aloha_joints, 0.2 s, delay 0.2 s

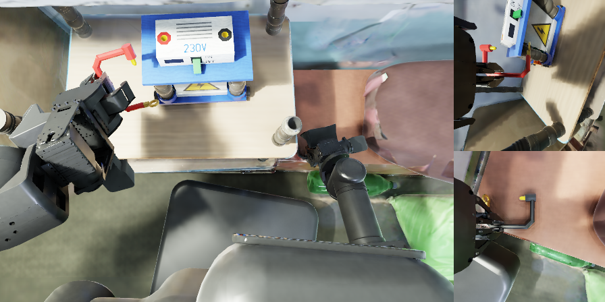R joints 5 -9 9 -70 -96 11 -62, 324 -235 -294, 4 4 -100, -95 -29 -5, 11. L joints -113 100 -124 -155 -61 -6 -74, 371 300 213, 76 17 -63, -29 95 -10, 11. Camera 168 55 730, 16 1 -99, 5 -100 0
[-1.980, 1.747, -2.157, -2.709, -1.072, -0.108, -1.285, 0.10, 0.082, -0.161, 0.160, -1.215, -1.681, 0.192, -1.076, 0.10]

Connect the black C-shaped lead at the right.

[-1.891, 1.766, -2.248, -2.662, -1.531, -0.116, -1.186, 0.00, 0.064, -0.172, 0.214, -1.176, -1.727, 0.119, -1.039, 0.00]
